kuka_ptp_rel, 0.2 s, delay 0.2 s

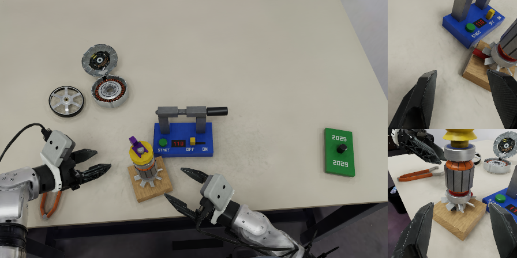R joints 2 -22 32 -20 17 5 9, 275 10 94, 71 70 -2, 70 -71 -1, 58. L joints -53 55 -49 43 -53 14 -63, 368 158 90, 36 -79 -50, -83 -51 21, 50. Camera 60 31 687, 48 -12 -87, -25 -97 0

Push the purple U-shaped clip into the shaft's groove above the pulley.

R: GRIP(59.8)
L: PTP_REL {A1 -0.11, A2 -0.36, A3 -0.05, A4 0.31, A5 0.13, A6 -0.25, A7 -0.18}
L: GRIP(49.4)
